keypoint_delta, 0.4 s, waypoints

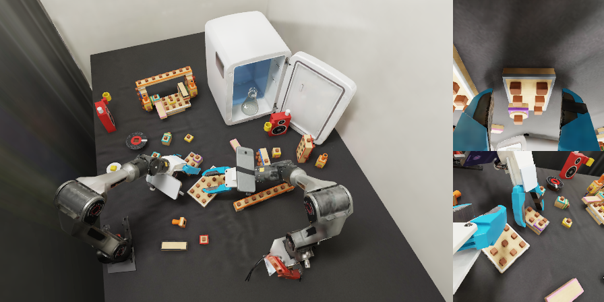R -63 934 415, -90 42 10, 0 -23 97, 46. L -147 1008 532, 30 87 40, -81 1 58, 89. Camera 1030, 1 86 51, 100 -1 0

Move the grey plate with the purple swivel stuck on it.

R500500500500499505500501496 L502504502504500497496501501
